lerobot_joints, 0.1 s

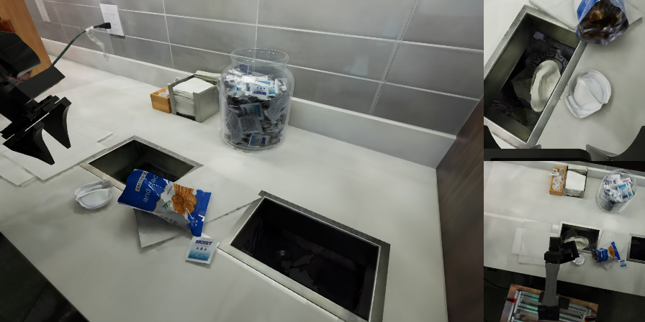R joints 11 81 74 -66 28 67, 288 9 96, 34 -42 -84, -86 -51 -9, 54. Camera 165 -571 410, 66 44 -60, 57 -82 3
{"j1.pos": 10.8, "j2.pos": 81.3, "j3.pos": 74.1, "j4.pos": -65.8, "j5.pos": 28.4, "j6.pos": 67.2, "grip.pos": 73}

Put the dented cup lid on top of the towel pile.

{"j1.pos": 3.4, "j2.pos": 89.6, "j3.pos": 80.8, "j4.pos": -73.8, "j5.pos": 24.0, "j6.pos": 86.0, "grip.pos": 83}
